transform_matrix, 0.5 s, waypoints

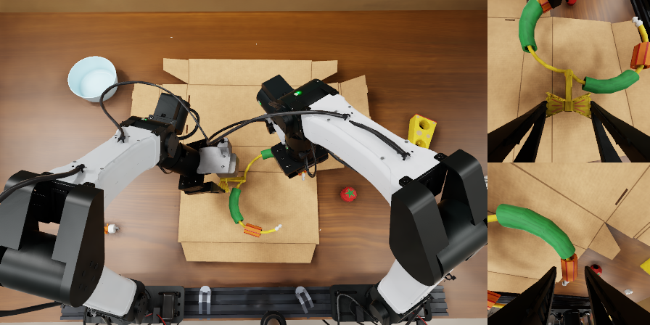R 281 -97 86, -7 -16 -99, 45 -89 11, 41. L 262 79 64, -10 -60 -79, -99 7 7, 61. Camera 65 30 788, 30 0 -95, -1 -100 0
right matrix: 0.893 0.445 -0.070 0.281 0.431 -0.889 -0.157 -0.097 -0.132 0.110 -0.985 0.086; gripper: 0.041
left matrix: -0.018 -0.995 -0.098 0.262 -0.794 0.074 -0.604 0.079 0.608 0.068 -0.791 0.064; gripper: 0.061

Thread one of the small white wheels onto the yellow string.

right matrix: 0.969 0.242 -0.044 0.283 0.235 -0.964 -0.126 -0.151 -0.073 0.112 -0.991 0.142; gripper: 0.048
left matrix: -0.015 -0.995 -0.096 0.262 -0.795 0.070 -0.602 0.080 0.606 0.067 -0.793 0.064; gripper: 0.051
